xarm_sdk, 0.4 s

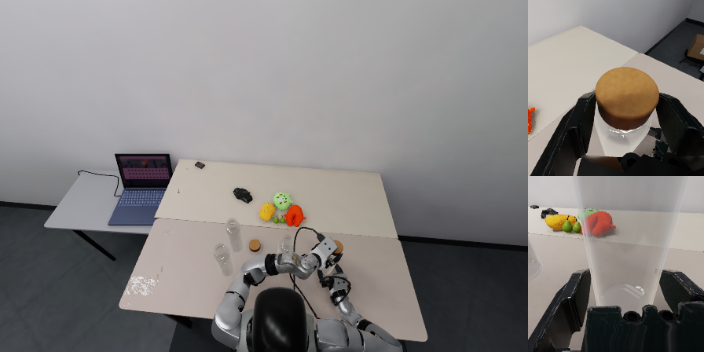R 263 -201 49, 95 27 -15, 28 -96 0, 62. L 267 -198 205, 57 -74 -36, -79 -62 2, 49. Camera -86 37 1017, 64 3 -77, 6 -100 0
right.set_servo_cartesian([263.4, -200.6, 49.3, 179.5, -81.2, 16.4])
right.set_gripper_position(648)
left.set_servo_cartesian([267.2, -197.9, 205.0, 177.5, -68.6, -49.7])
left.set_gripper_position(509)

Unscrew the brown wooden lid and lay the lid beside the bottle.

right.set_servo_cartesian([263.2, -199.0, 49.4, 179.1, -81.1, 15.7])
right.set_gripper_position(223)
left.set_servo_cartesian([263.7, -199.6, 228.4, 177.7, -70.6, -43.6])
left.set_gripper_position(70)
